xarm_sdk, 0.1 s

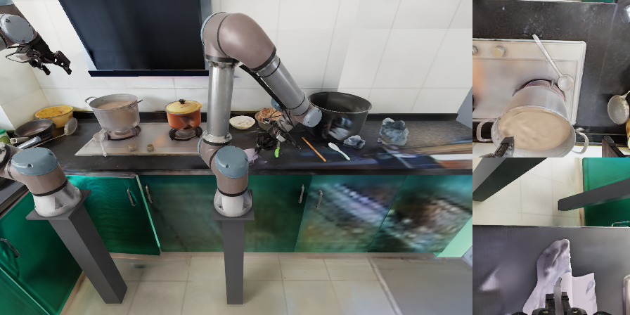R 332 -471 60, 3 64 -77, 4 77 64, 9. L 370 412 431, 48 0 -88, -1 100 -1, 88. Camera -656 -371 676, 83 1 -56, 1 -100 0
right.set_servo_cartesian([331.6, -471.1, 60.2, 140.4, 0.2, 177.2])
right.set_gripper_position(83)
left.set_servo_cartesian([369.6, 411.8, 430.7, -179.2, 28.5, -178.8])
left.set_gripper_position(850)

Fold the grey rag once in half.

right.set_servo_cartesian([330.7, -471.5, 55.2, 140.4, 0.1, 177.2])
right.set_gripper_position(1)
